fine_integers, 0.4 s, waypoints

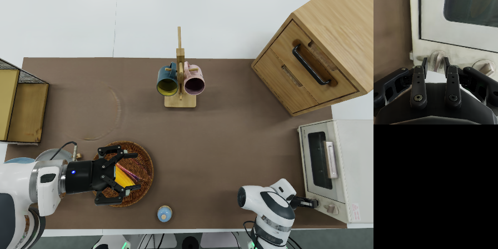R 265 -516 64, -15 -95 -26, 8 -27 96, 32. L 431 145 303, 5 -90 -42, -89 -23 38, 87. Camera 486 14 758, 16 -1 -99, -1 -100 1
26464,-51615,6427,18376,-279,-1934,3243,43080,14491,30312,17941,-10719,7463,8746

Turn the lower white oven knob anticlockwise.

26344,-51642,6713,18392,-278,-1945,3203,43119,14525,30371,17902,-10718,7451,8715
